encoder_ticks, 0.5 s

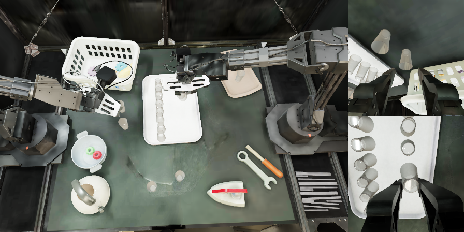R joints -11 14 7 -13 64 79, 126 -61 106, 20 3 -98, 8 -100 -2, 25. L joints 2 -15 50 35 46 -80, 90 200 94, 38 -24 -89, 49 87 -3, 51. Camera -295 -3 842, 41 -2 -91, -5 -100 0
1924,2213,2130,1898,2775,2949,25,2067,1872,2615,2441,2570,1133,51

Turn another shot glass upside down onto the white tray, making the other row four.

1913,2237,2107,1917,2787,2951,20,2058,1898,2616,2458,2562,1114,52
